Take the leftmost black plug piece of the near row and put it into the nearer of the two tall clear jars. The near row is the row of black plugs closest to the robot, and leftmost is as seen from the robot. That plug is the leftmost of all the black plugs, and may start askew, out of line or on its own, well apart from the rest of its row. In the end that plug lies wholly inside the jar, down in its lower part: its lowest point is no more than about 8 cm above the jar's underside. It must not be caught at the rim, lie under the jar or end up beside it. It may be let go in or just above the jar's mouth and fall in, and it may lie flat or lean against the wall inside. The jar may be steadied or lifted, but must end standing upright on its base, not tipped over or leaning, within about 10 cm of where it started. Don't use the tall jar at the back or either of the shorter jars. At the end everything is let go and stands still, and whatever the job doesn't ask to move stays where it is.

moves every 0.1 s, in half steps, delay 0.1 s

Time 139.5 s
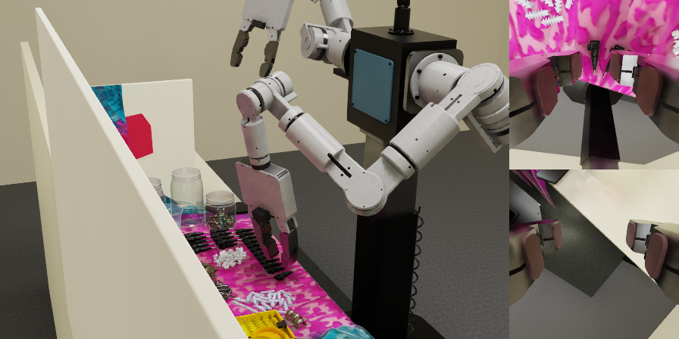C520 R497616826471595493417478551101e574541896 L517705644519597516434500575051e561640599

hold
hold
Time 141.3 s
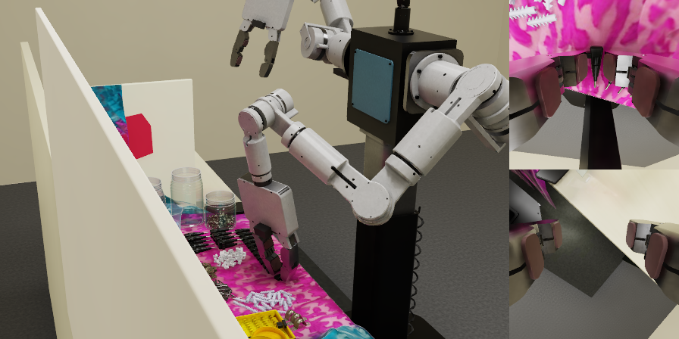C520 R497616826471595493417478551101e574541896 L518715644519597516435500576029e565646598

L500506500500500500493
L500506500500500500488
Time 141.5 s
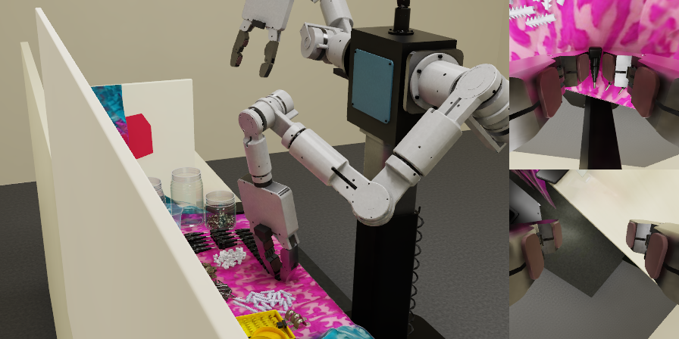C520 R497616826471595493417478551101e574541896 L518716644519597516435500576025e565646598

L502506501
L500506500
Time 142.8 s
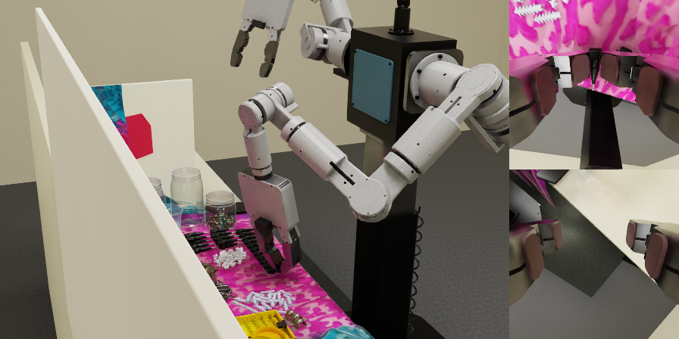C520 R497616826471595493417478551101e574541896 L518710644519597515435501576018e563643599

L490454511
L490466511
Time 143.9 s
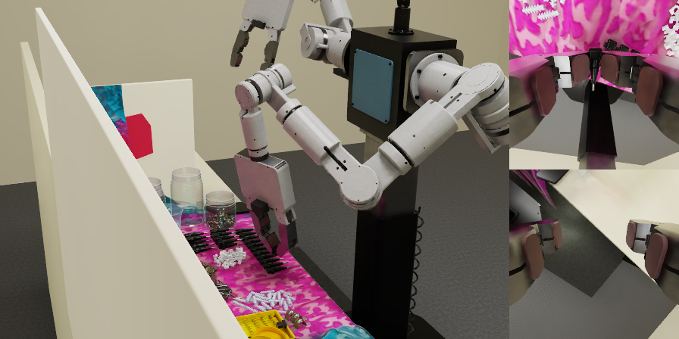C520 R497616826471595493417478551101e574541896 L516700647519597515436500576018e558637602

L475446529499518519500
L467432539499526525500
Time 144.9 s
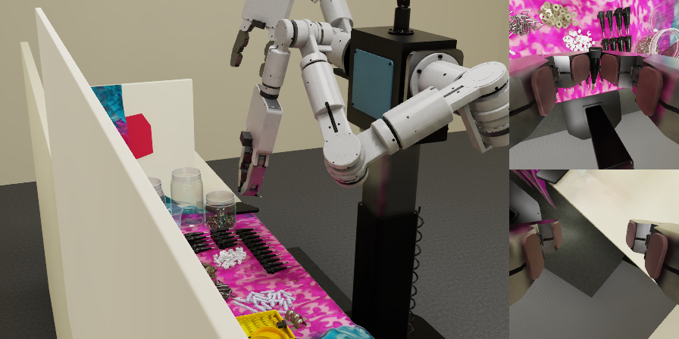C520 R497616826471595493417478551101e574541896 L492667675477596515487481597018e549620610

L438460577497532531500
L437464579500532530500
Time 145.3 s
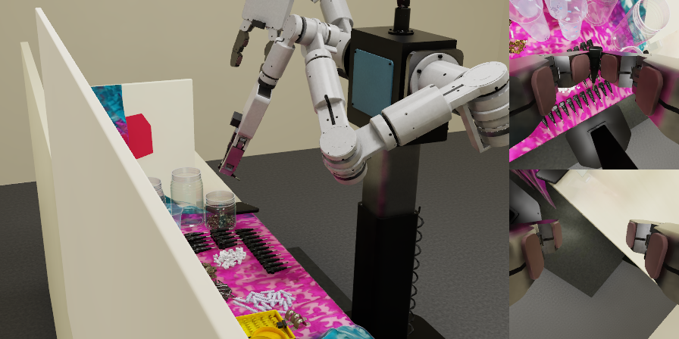C520 R497616826471595493417478551101e574541896 L478658692459589523515482597018e548618613

L435488580497530531500e504534525
L436494587500530530500
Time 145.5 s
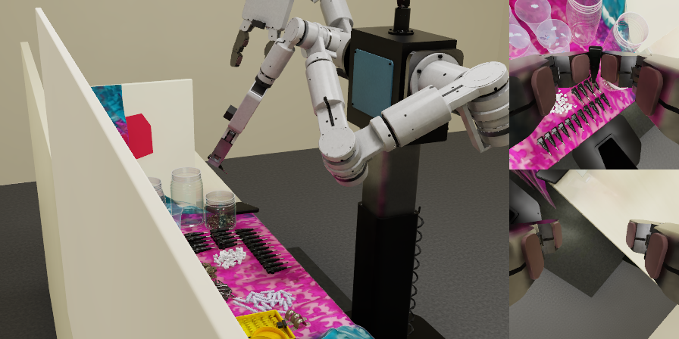C520 R497616826471595493417478551101e574541896 L471655700452583527529486595018e548620615

L436504581500532530500
L435510580498532529500
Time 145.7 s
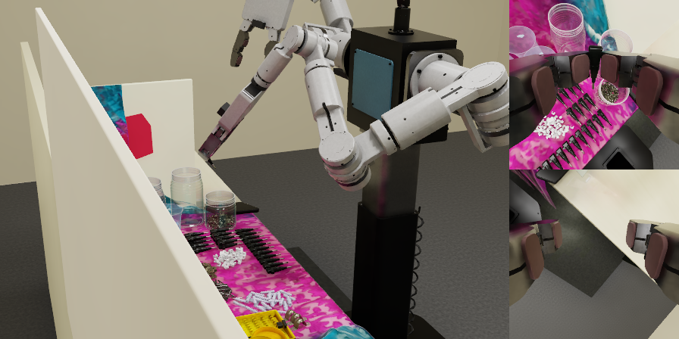C520 R497616826471595493417478551101e574541896 L464654710446577533542490590018e549623616

L437518573498526523500e512544526
L441522570500520517500e510542538
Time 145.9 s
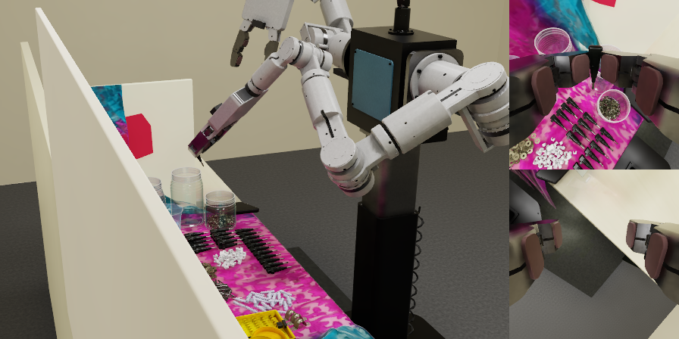C520 R497616826471595493417478551101e574541896 L457656718442572539553497585018e550627617

L455520558501510509500
L468518542
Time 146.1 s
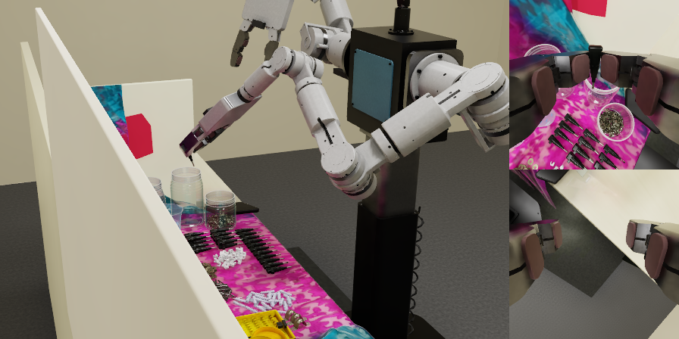C520 R497616826471595493417478551101e574541896 L451658725441568542558499582018e551630621

L485508522
L498502506
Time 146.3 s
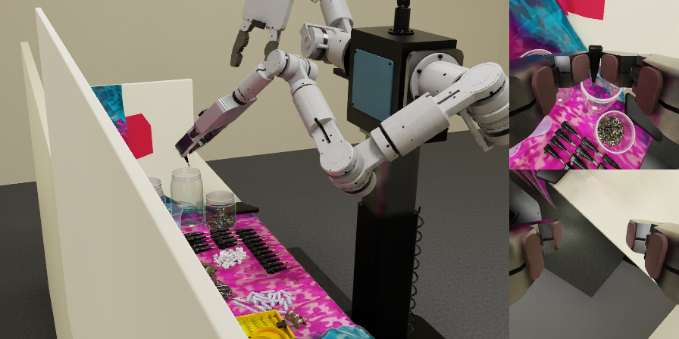C520 R497616826471595493417478551101e574541896 L448659728441568543558499581018e550630623

hold
hold
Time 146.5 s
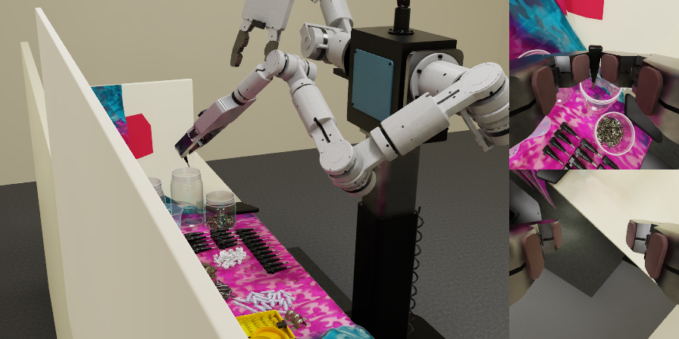C520 R497616826471595493417478551101e574541896 L448660729441568543558499581018e550630624

hold
L497508509
L497514520
L499528521
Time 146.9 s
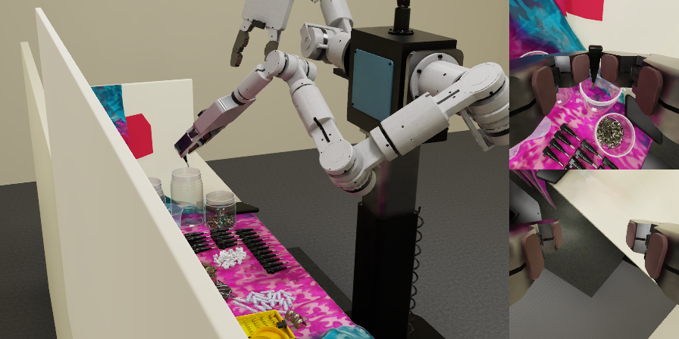C520 R497616826471595493417478551101e574541896 L447660730440568543558500581018e550630625

L498538518
L498536510e512530519
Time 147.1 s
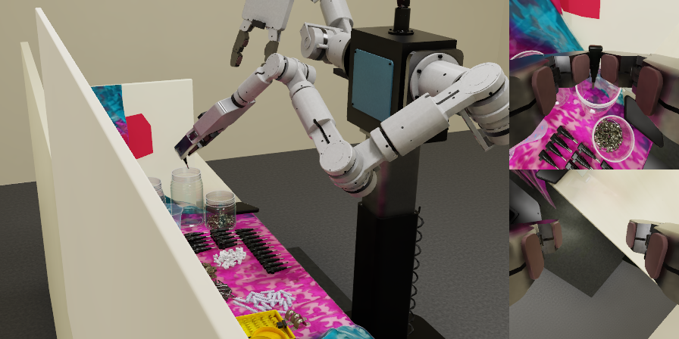C520 R497616826471595493417478551101e574541896 L447663732440568543558500581018e551632626

L501528504e513530517
L501516503501498498516
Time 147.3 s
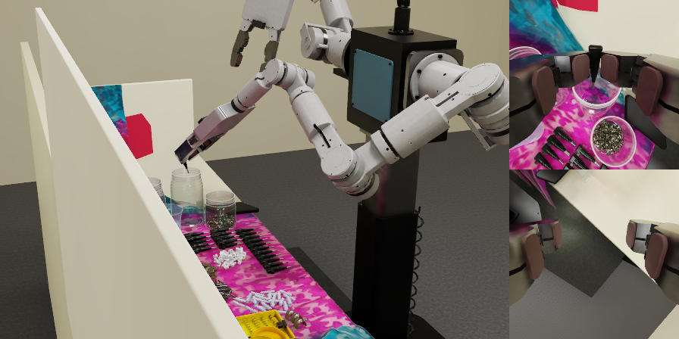C520 R497616826471595493417478551101e574541896 L447667733440568543558500581018e552635628

L502508501501500498516
L500500500500500500518
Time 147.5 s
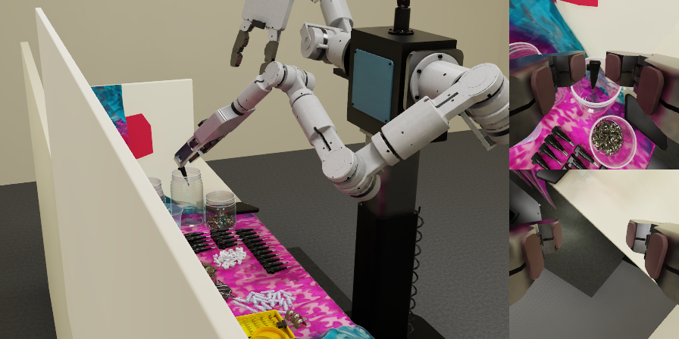C520 R497616826471595493417478551101e574541896 L447668733441568542558500581031e553636628

L500498500500500500512
L505484498500500500510
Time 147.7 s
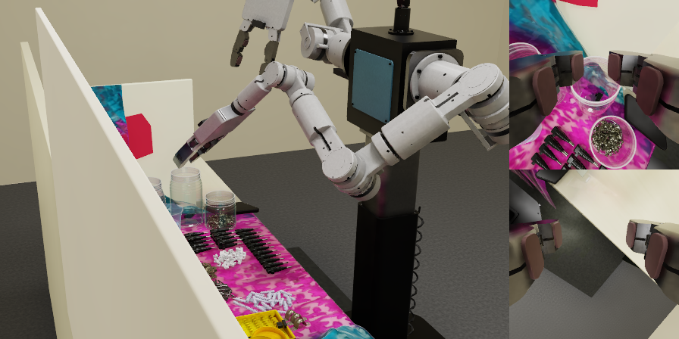C520 R497616826471595493417478551101e574541896 L447668733441568543558500581045e552636628

L509468493500500500505
L515444488500500500520e494484500
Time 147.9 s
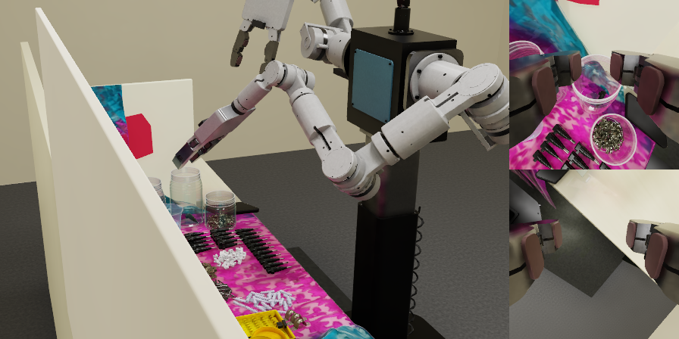C520 R497616826471595493417478551101e574541896 L448667732441569542558500582051e552635628

L521428484500500500518e488472498
L524420485501500503524
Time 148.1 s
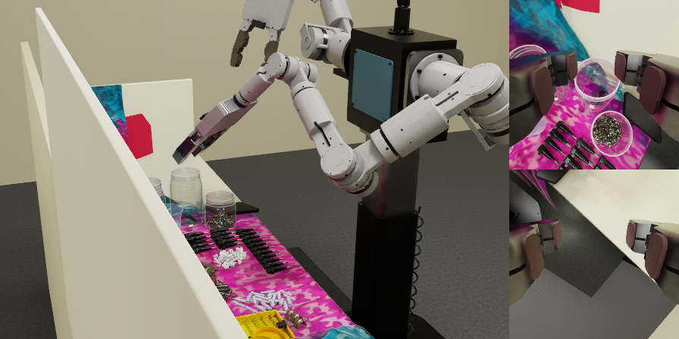C520 R497616826471595493417478551101e574541896 L450661731441569542558500582067e551633628

L523420483501500503518
L517438487500500500515
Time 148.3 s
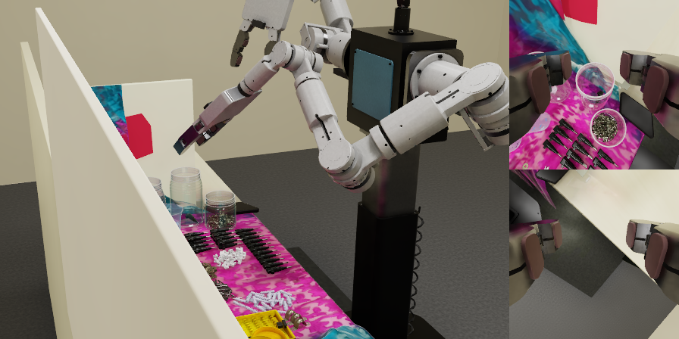C520 R497616826471595493417478551101e574541896 L452653729441569542558500582084e550630628

L511454493500500500508e488462487
L505476498e492476486
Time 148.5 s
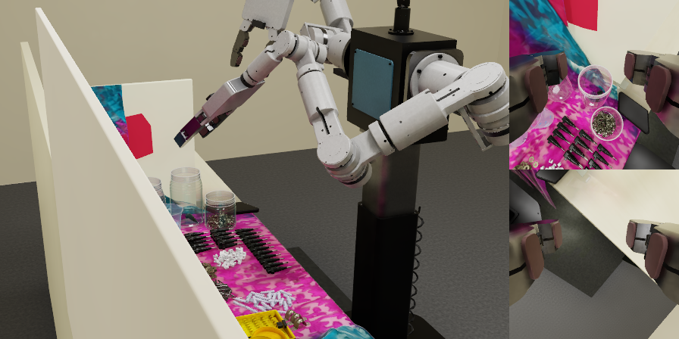C520 R497616826471595493417478551101e574541896 L454647728441569542558499582094e549626627

L499492496
hold
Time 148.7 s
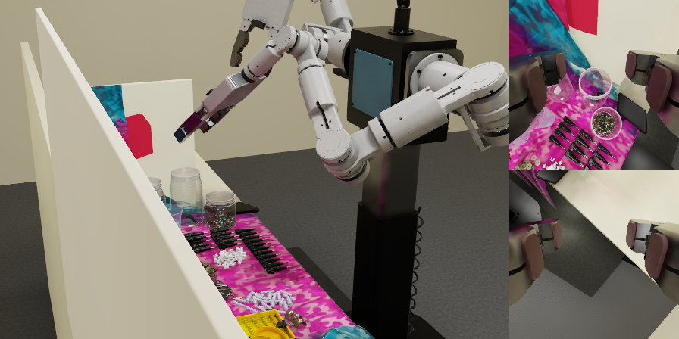C520 R497616826471595493417478551101e574541896 L454644727440568542557500582096e548624626

hold
hold
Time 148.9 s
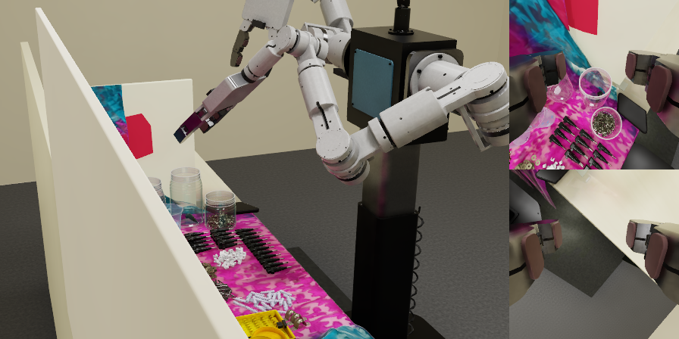C520 R497616826471595493417478551101e574541896 L454644727440568542557500582096e548624626

hold
hold
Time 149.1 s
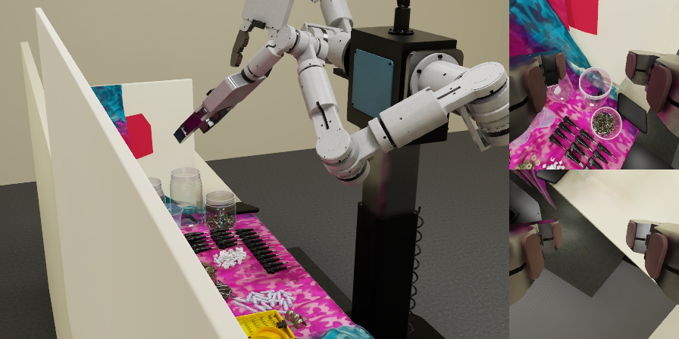C520 R497616826471595493417478551101e574541896 L454644727440568542557500582096e548624626

hold
hold
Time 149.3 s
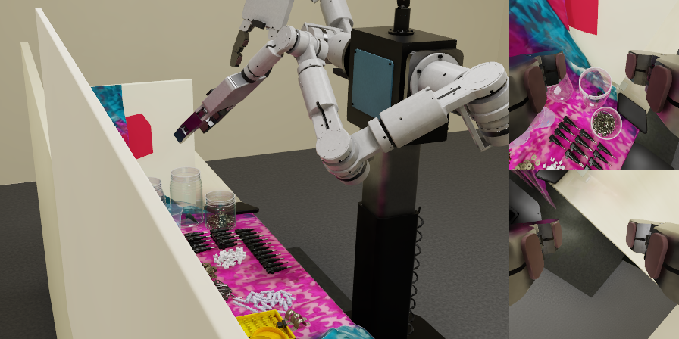C520 R497616826471595493417478551101e574541896 L454644727440568542557500582096e548624626

hold
hold
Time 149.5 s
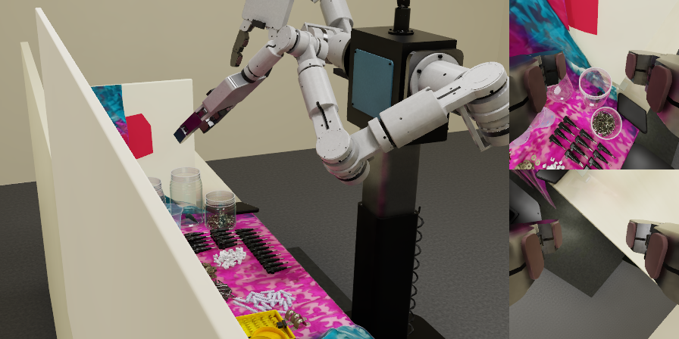C520 R497616826471595493417478551101e574541896 L454644727440568542557500582096e548624626

hold
hold
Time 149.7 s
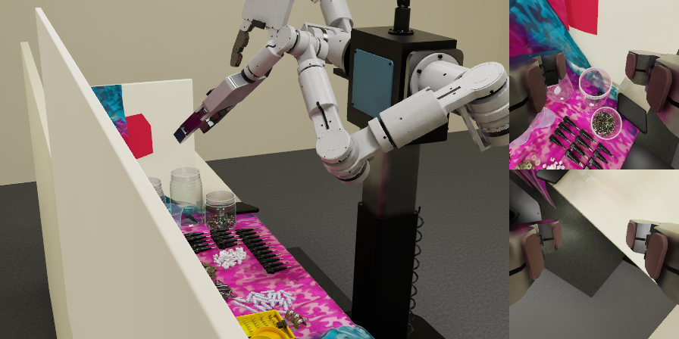C520 R497616826471595493417478551101e574541896 L454644727440568542557500582096e548624626

hold
hold
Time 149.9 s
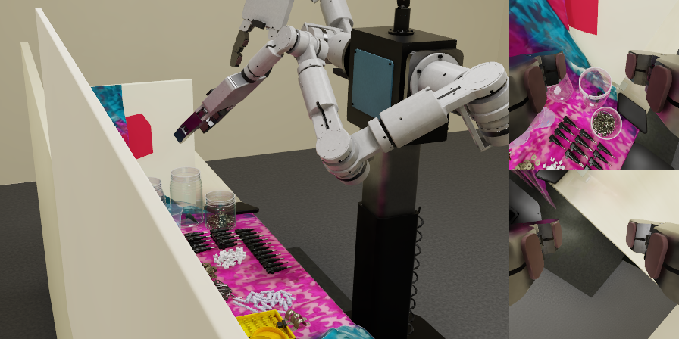C520 R497616826471595493417478551101e574541896 L454644727440568542557500582096e548624626

done
